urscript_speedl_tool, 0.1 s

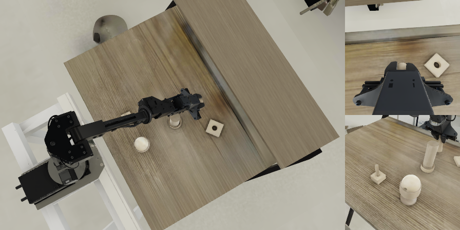R 77 863 194, 56 79 26, 41 1 -91, 18. Camera 930, 0 98 18, 100 0 0

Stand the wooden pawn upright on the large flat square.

speedl(in_tool([-0.015, 0.179, -0.045, -0.27, 0.01, 0.35]), a=5)
rq_move(232)
